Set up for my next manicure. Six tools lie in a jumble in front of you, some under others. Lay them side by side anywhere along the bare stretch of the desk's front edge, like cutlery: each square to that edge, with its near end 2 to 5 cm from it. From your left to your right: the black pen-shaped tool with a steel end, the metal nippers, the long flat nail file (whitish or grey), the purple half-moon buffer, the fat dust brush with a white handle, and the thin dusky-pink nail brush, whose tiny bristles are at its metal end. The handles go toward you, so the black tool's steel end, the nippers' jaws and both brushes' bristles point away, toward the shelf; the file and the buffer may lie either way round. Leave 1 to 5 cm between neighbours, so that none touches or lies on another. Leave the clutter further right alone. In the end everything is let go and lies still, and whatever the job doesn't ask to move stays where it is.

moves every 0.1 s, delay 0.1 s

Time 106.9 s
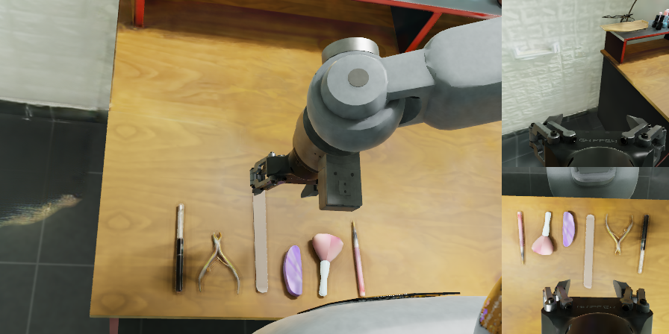C560 R552682335499599511400499495069e633572340 L397644314531558576593498464102e433617191

hold
hold
hold
hold
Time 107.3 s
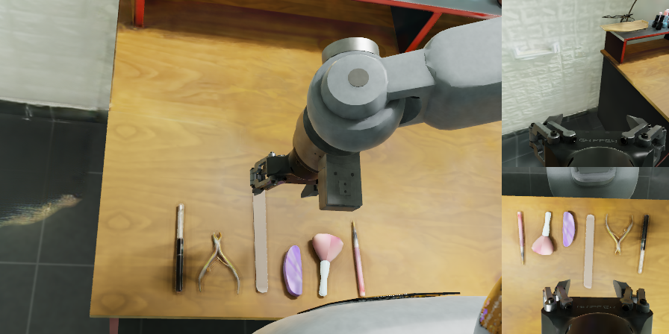C560 R552682335499599511400499495069e633572340 L397644314531558576593498464102e433617191

done
